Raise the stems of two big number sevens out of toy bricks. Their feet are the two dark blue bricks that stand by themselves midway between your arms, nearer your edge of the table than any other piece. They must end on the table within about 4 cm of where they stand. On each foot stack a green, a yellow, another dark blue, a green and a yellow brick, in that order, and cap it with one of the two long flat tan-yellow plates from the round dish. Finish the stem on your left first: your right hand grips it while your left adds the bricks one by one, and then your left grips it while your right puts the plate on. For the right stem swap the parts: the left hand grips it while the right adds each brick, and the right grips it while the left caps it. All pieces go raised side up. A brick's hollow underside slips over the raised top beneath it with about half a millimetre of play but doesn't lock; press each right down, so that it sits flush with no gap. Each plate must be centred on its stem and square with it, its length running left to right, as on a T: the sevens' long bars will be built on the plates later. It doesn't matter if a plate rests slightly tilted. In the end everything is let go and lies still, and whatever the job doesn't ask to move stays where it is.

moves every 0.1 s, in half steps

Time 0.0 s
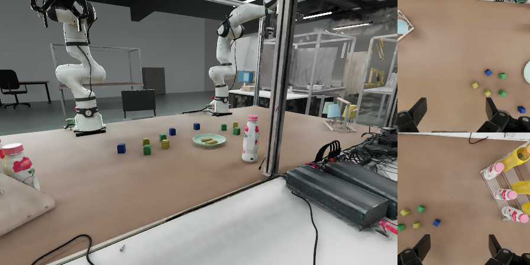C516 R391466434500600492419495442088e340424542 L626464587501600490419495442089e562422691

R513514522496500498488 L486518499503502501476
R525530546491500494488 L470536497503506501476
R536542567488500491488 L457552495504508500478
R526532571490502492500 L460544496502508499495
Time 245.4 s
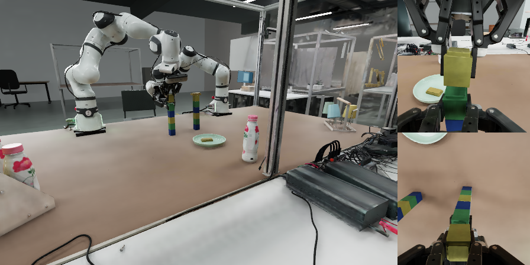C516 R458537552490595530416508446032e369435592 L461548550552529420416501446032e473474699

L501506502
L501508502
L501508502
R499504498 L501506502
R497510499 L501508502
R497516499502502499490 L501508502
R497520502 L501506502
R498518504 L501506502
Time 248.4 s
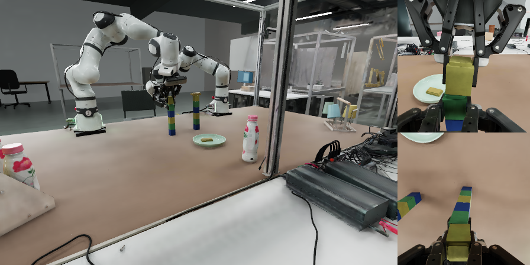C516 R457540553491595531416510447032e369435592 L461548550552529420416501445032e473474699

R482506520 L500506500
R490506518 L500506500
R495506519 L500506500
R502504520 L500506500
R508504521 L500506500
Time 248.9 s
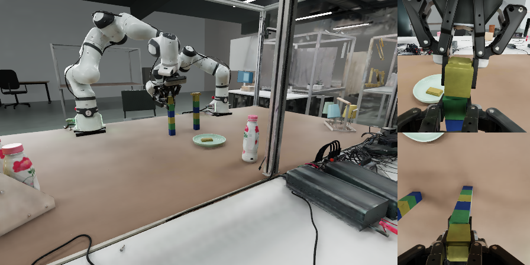C516 R457540553492595531416510447032e368435592 L461548550552529420416501445032e473474699

R510504520 L500506500
R511504519501500506490 L500506500
R513504518501502506490 L500506500
R509504518501502506490 L500506500
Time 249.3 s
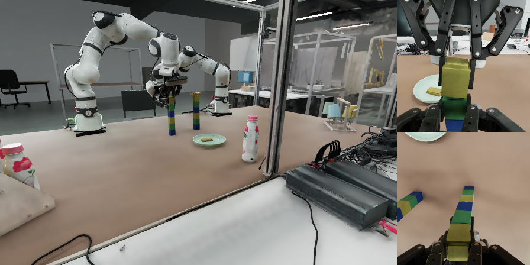C516 R458541554492595531416511446032e368435592 L461548551553529420416501445032e473474699

R505504520501502506490 L500506500
R501506518501502506490 L498506501
R500510516501502506490 L498506501
R500510516501502506490 L498506501
R500510516501502506490 L498506501
R500510516501502506490 L498506501
R500510516501502506490 L498506501
R500510516501502506490 L498506501
R500510516501502506490 L498506501
R500510516501502506490 L498506501
R500510516501502506490 L498506501
R500510516501502506490 L498506501
R500510516501502506490 L498506501
R500510516501502506490 L498506501
R500510516501502506490 L498506501
R500510516501502506490 L498506501
R501514513499502505490 L498506501
R503518510496500505490 L498506501
R503518512492500507490 L498506501
R501518513488500507490 L498506501
R502518511482500509490 L498506501
R502518511477500509490 L498506501
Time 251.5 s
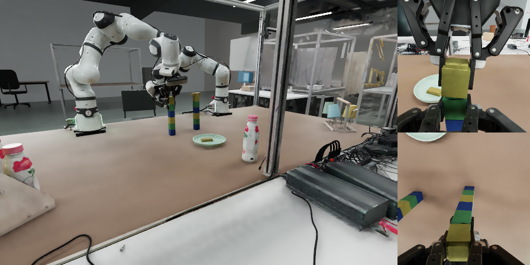C516 R458541554492595530416510446032e368435592 L461549551553529420417501445032e473474699

R500518507474500511490 L497506499
R499516505474502511490 L497506499
R498512501477502509490 L497506499
R497510499482502509490 L497506499
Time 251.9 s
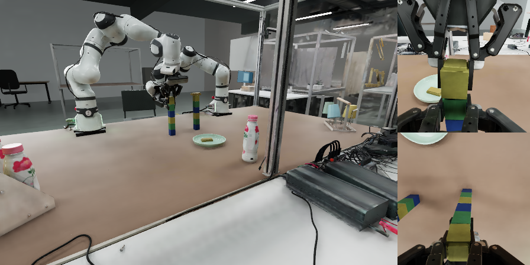C516 R458541554490596525417506445032e368436595 L461549551553529420417501445032e473474699

R497508499485502509540 L497506499
R497508499486502508540 L497506499
R497508499486502508540 L497506499
R498506497486504508532 L497506499
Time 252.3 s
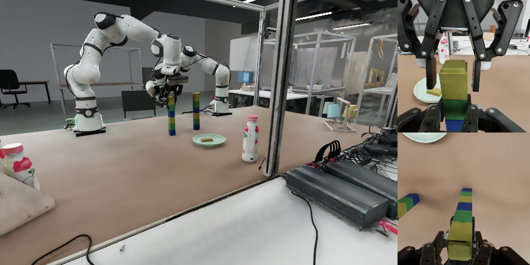C516 R458542555490597524417505445058e368436596 L461548551553529420417501445032e473474699

R502480487486504508519 L497506499502502499540
R504454479487502506507 L497506499502502499540
R503422475490502503500 L497506499502502499540
R499400475494502506500 L498500497502502499538
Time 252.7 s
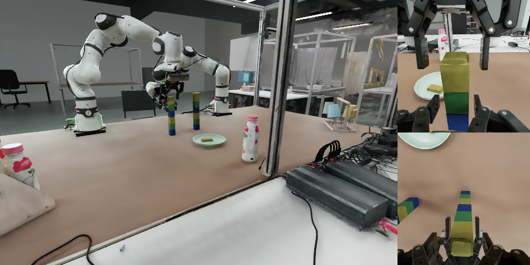C516 R459537554489598519416501445072e367437598 L461551551553530421417502445063e473475699

R495412480 L497486495499502498524
R484430482489500497500 L484470519498502501511
R473448482480500491500 L471458545
R468464489480500491500 L472458554
